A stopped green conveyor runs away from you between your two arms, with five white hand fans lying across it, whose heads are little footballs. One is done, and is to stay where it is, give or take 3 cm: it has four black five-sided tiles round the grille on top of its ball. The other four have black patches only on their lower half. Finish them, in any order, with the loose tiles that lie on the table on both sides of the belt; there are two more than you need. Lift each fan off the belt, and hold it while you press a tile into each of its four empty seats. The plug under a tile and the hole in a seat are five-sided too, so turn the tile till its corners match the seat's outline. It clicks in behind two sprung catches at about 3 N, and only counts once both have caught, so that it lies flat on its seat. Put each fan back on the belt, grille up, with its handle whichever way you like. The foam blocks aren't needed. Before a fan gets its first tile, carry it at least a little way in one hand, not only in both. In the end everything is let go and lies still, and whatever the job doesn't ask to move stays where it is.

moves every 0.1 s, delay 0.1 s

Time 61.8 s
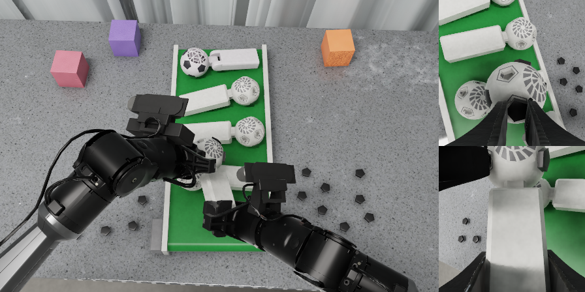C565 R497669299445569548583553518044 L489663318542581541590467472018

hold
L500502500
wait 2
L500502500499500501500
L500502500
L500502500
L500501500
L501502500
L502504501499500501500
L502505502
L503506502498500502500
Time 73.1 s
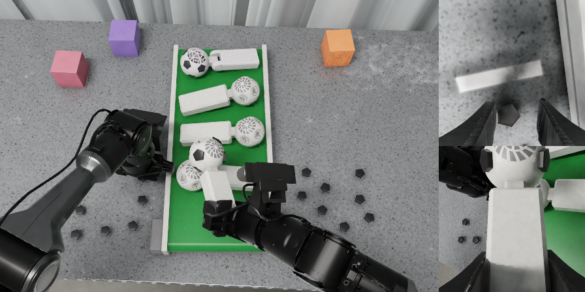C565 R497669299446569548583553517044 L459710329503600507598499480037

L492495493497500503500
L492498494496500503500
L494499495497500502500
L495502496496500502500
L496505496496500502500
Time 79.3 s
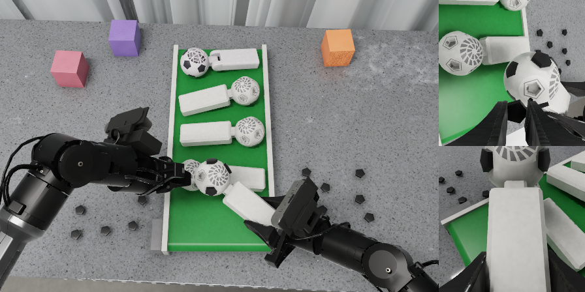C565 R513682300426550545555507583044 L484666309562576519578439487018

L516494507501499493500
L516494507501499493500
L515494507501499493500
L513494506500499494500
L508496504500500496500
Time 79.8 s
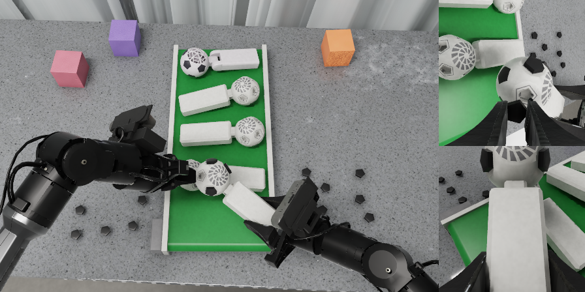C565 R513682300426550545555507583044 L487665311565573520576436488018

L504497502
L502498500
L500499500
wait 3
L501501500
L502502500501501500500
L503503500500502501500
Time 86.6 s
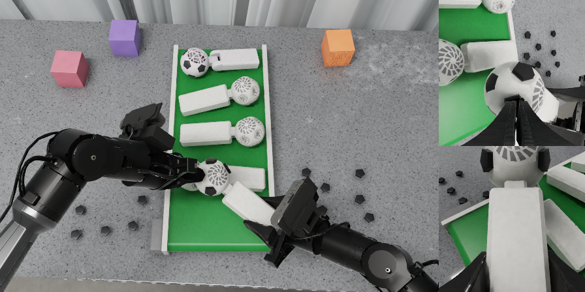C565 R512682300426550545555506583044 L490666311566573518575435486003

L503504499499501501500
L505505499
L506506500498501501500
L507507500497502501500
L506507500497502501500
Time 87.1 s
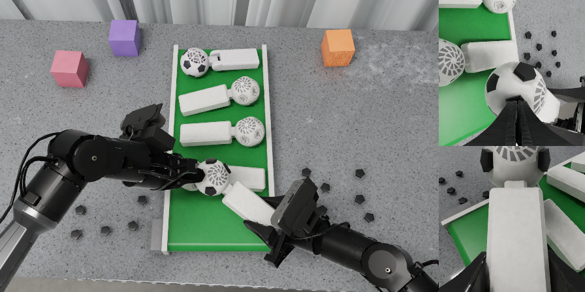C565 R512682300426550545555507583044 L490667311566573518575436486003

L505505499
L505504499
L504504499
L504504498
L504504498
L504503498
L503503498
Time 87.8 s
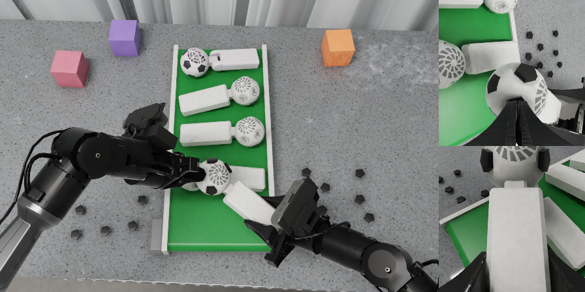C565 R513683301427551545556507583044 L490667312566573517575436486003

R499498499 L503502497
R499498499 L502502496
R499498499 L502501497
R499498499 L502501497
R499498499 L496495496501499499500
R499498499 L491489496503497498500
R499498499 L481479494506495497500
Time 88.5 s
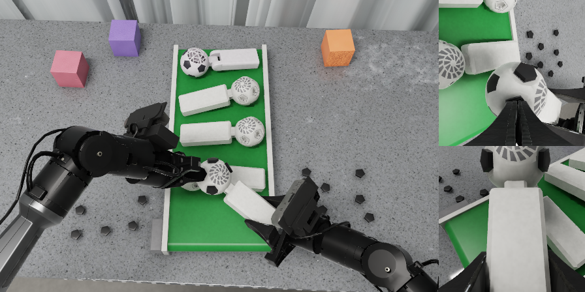C565 R513683301427551545555506583044 L490667312566573517575436486003

L472469494510493495500
L470475497513494497540
R502502500 L471486500515496500540
R502502500 L474504502518500505540
R501502500 L475514505521502508526
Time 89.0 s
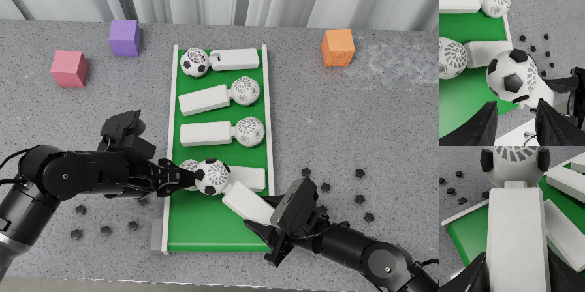C565 R512682301426550545555506583044 L483661307568569525573436478047

R501502499 L473519507524504510513
R501502499 L473520508525505511500
R500502500500498499490 L473519508525506512500
R498503500501496498490 L473519508525506513500
R496503499503491495490 L473520507525506514500
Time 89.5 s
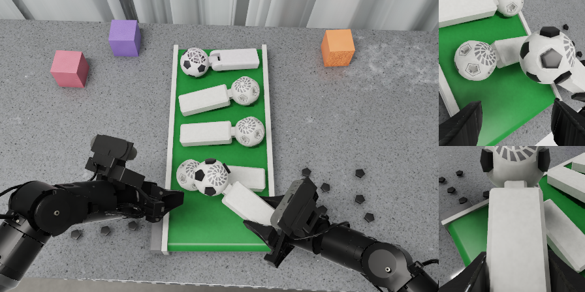C565 R512682300425550544553505585044 L475671304563570535576454454060

R494504500504488494490 L473520507525506514500
R491503501505485493490 L473521507525507515500
R489502501507482493490 L475520506525508515500
R489500501508481493490 L477518506524507515500
R489499500508479494490 L478516507522506514500
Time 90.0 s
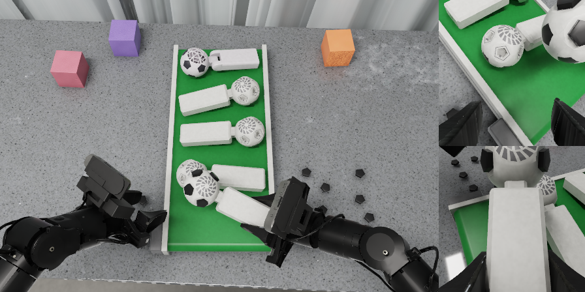C565 R510683300423554533535492593044 L467682302557569544574481435060

R490498499508479496490 L482510509518504511500
R490497498508479498490 L485506510515503509500
R490496497507481500490 L489501511511501506500
R491495497505483501490 L491498512509499505500
R492500496501486501490 L492496512508498503500
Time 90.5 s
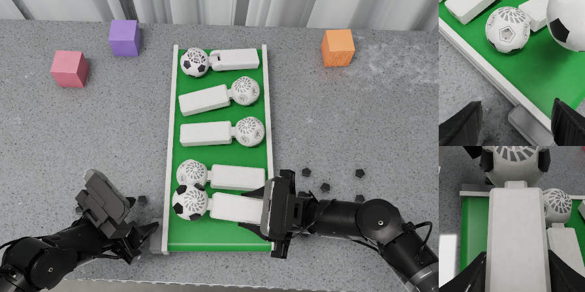C565 R507683302420555522510476597044 L464686300555569548570495428060

R493506495497489501490 L492496512507497503500
R495512494494493501490 L492496512506497503500
R496514494491495501490 L493496512506497502500
R496509494492497502490 L494496510505498502500
R496504492493497503490 L496497507503498501500
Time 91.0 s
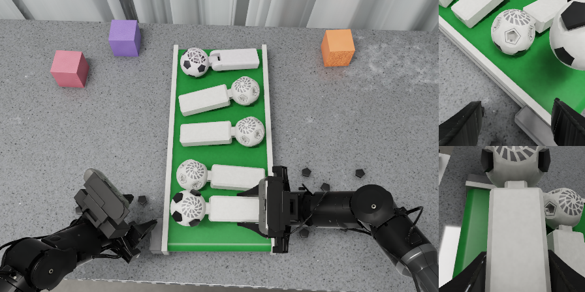C565 R507687303420558515501477597044 L463685302553567551570499429060

R496500491494498503490 L497499504
R496499491495498503490 L498500503
R496500491494498503490
R496500491494498503490
R497500492495498503490
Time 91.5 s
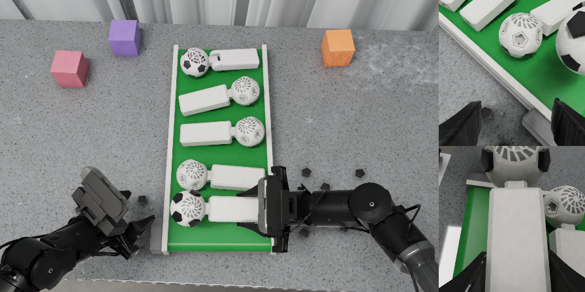C565 R506687302419558513501479598044 L462685303552567553571501430060

R498500494496499502490
R499500497
hold
R500507500497500499490
R500513500495500499490
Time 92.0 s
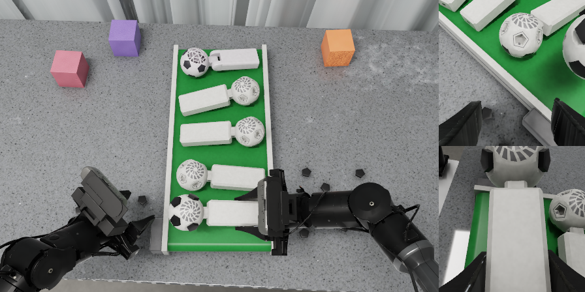C565 R506688301418557510500482598044 L462685303552567553571501430060

R500519500494500498490
R500522499493500497490
R500521499493499497490
R500519499494499497490
R500516498495499497490
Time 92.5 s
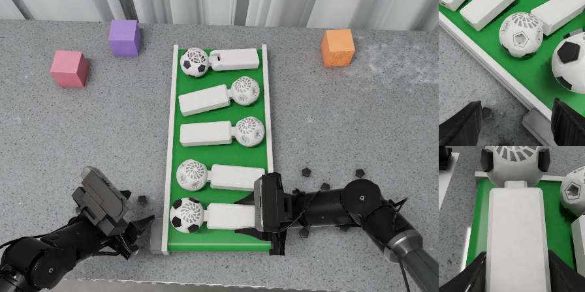C565 R506696301421561505500493600044 L462685303552567553571501430060

R500509498497499498490
R501508497
R501508497498499499490
R501509497498499498490
R500508498
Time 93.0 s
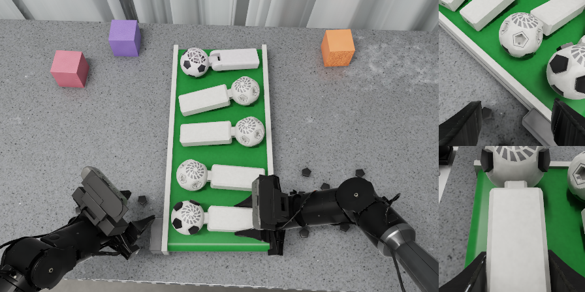C565 R506700301422562502501498600044 L462685303552567553571501430060

R500507498498499498490
R500508497
R500506496
R500504496
R500504496
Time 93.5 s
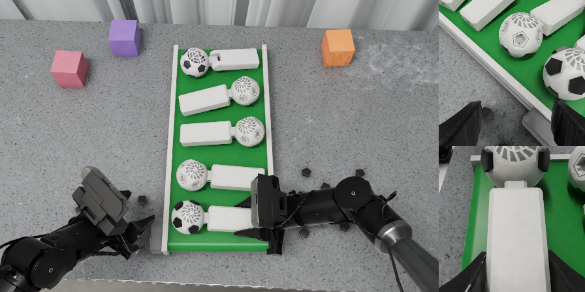C565 R506701301422562501502500600044 L462685303552567553571501430060

R501504496
R501504496
R501504496
R500504496
R501504496
R501504497
R501504498
R501503498
R501503498500499499515 L497503502499499502477
R501503498499499499515 L493506504497498504477
R501503498499499499514 L485512508493495507487
L478517511489493511500
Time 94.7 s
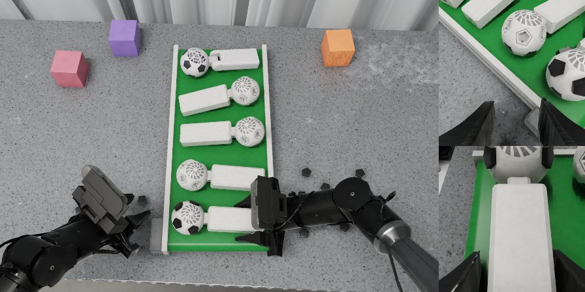C565 R506703300423564500500500600058 L461687305549570553573501431038

R499497501 L470521511485491514500
R499496501 L465523510483490515500
R500492501502500501510 L460524508482489515500
R502487501504501502510 L458523505482489515500
R503481501506501503506 L456521502481489515500
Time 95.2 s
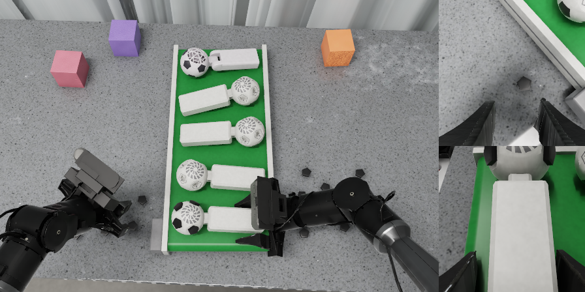C565 R506703300423564500500500600067 L448695311528586542582501443038

R504477501507502504500 L455520499480488515500
R508471501509503504500 L454518495480487514500
R512467502511505505500 L453517492480487514500
R513467507511505505500 L460517489480489512500
R513470512510505505500 L467518487481492511500
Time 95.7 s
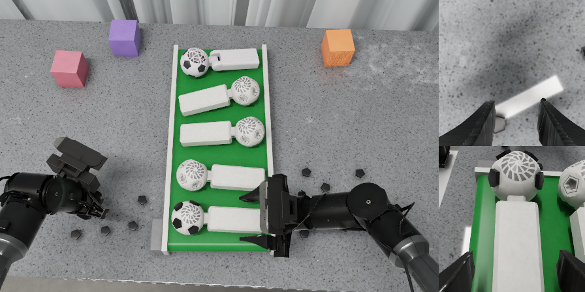C565 R509692301420559510504487599068 L431702313508597524590503457038

R509478526506504505500 L478518486483495508500
R506482539504504506500 L486516486485498506500
R503487534502503505500 L491510486489499504500
R502492535501503505500 L493504485492499503500
R503494534500502505500 L493500485494500503500
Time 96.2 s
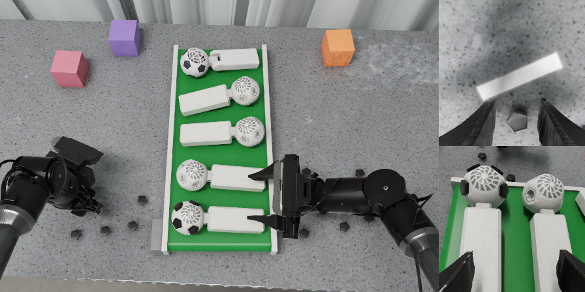C565 R512687310418555515507483598068 L428708313503599512592502460038

R503493534500502505500 L494499485494500503500
R501498528499502504500 L494499485494500503500
R498501522499501504500 L494499485494500503500
R497502517498500503500 L495499487495500503500
R497502512498500503500 L496501491496500502500
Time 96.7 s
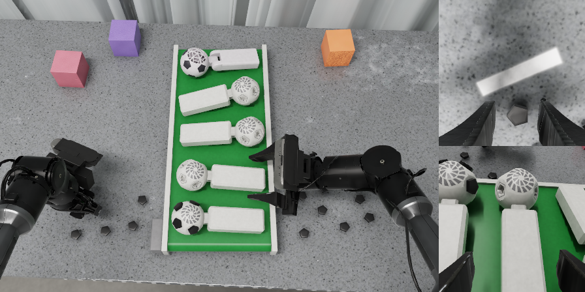C565 R512690320416553513507486599068 L427708311502600508591502459038

R497500508498500503500 L498503494497499501500
R496500505 L499504496497500501500
R496499504499500502500 L500505497497500501500
R496496504 L500508497496500501500
R497494503 L500511497494500501500
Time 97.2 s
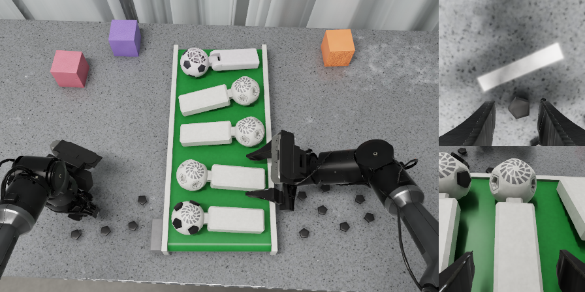C565 R511693322416554511506490599068 L426709310501600507591502460038

R498492502 L499509497495500501500
R498492502 L500506497496500500500
R498492502 L500503497
R498492501 L500503498
R498494501 L501503498
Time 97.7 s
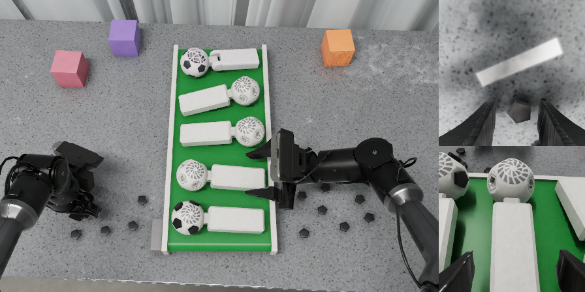C565 R511693322416553511506489599068 L426711310500600504591501460038

R498495500 L501503498
R499496500 L501502498
R499497500 L501501499
R500498500 L500501499
hold
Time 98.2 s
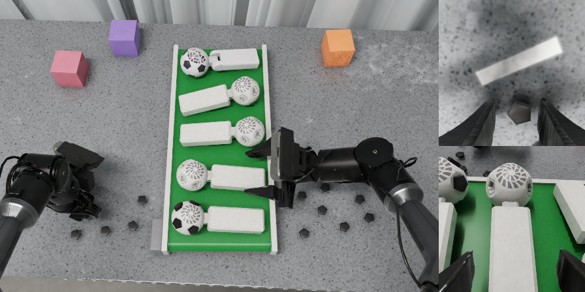C565 R511692322415552511506490599068 L426711310500600503591501460038

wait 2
R497503500499500500500
R494508500497499500500
R493513501496499500500
R493516502495499499500
R495515502496499499500
R496513502496499499500
R497513502496500499500
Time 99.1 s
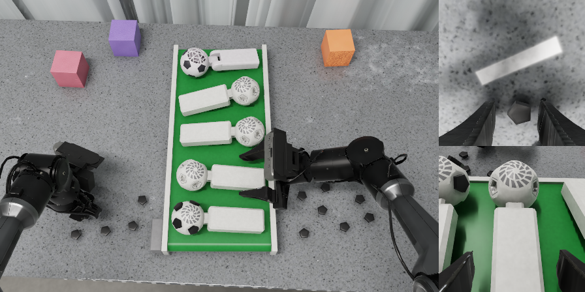C565 R508695322415553507504494600068 L426711310500600503591501460038

R498513502496500499500
R499510501
R499510501
R498511501497499499500
R498512501497499499500
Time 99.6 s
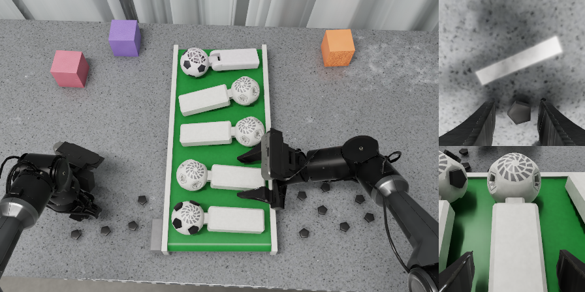C565 R507698322415553505504497600068 L426711310500600503591501460038

R499510501
R500507500
R500504500
R500504500
R501504500
R501504499
R500503499
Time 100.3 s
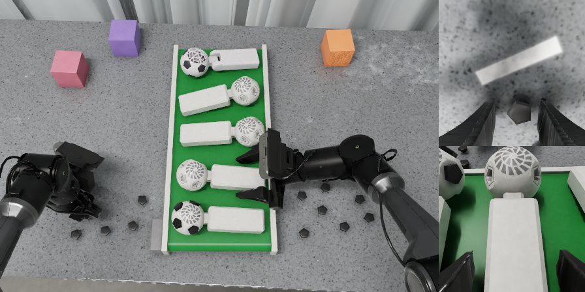C565 R507700323416553504504499600068 L426711310500600503591501460038

R500503499
R501502499
hold
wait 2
R500501499500500499460 L500500500500500500476
R500501499500500499460 L500500500500500500476
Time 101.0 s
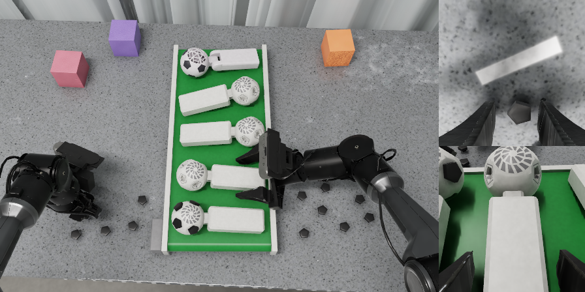C565 R507700323416554503504500600054 L426711310500600503591501460027

R500501499500500499460 L500500500500500500486
R501501500500500500460
R501500500500500500460
R500501500500500499460
L500497500502500500506
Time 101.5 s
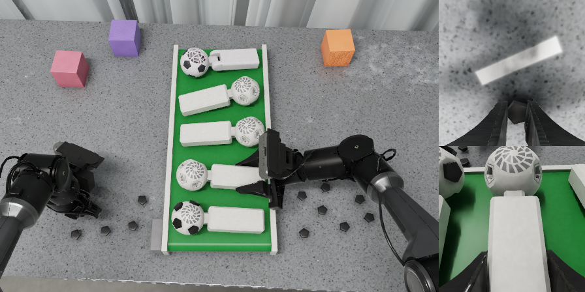C565 R507700323416554503503500600044 L426711310500600503591501460018

L500494501503500500500
R500493500503500500490 L501491501504500500500
R500485501505500501490 L501489502506500500500
R500474501509500502490 L503485503507500499500
R500464501511500503490 L505483504508500499500
R500459500514499502490 L507481505508500498500
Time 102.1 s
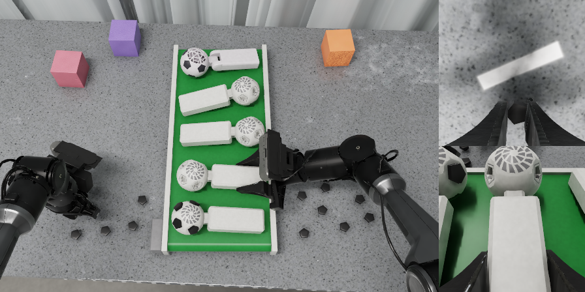C565 R507696322416554505503494600044 L426708310501600508591503460018

R500459499516497500490 L509480507509500498500
R502465498518495496490 L515479510509501497500
R503471497519494493490 L522478513509502496500
R505474497519494491490 L526477515510503495500
R506474499520494490490 L528477515509503495500
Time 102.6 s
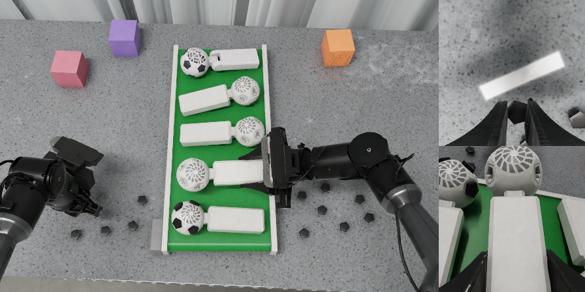C565 R509686320420559510493473596044 L431702312503599515591503458018

R508472501521495490490 L531476514509503494500
R509472503522495490490 L533475513509503493500
R510471505522497490490 L534474512509503493500
R511470507523497490490 L534474511509503492500
R511469508524498490490 L535473509509503492500
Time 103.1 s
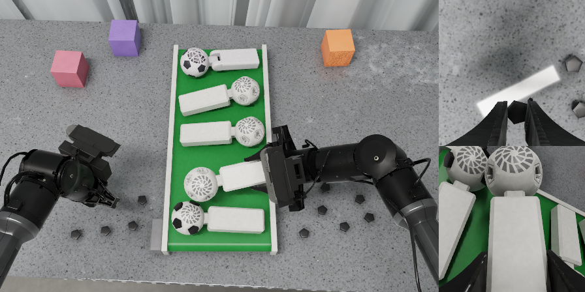C565 R513679317429568518476453585044 L442695316510597522589501454018

R510469509524498490490 L535473508509503492500
R508471509524497489490 L536472507508503491500
R506472510524497489490 L536471506508503491500
R504475510524496488490 L536471504508503490500
R502476510524496489490 L536471503508504490500
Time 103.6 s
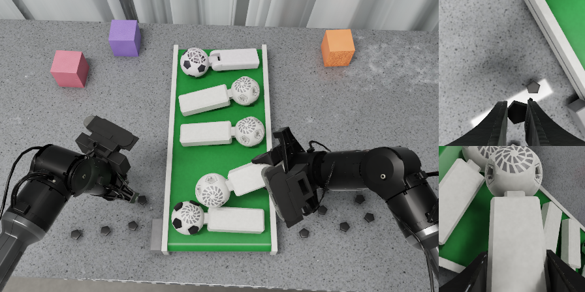C565 R516672315439575527457440568044 L454687317519594527586498450018

R498477511524495489490 L536471501508504490500
R496478511524494489490 L537470500508504490500
R494477513525493489490 L537469499507504489500
R493476513526493490490 L536468498507504489500
R491473514527493491490 L536468496507504488500
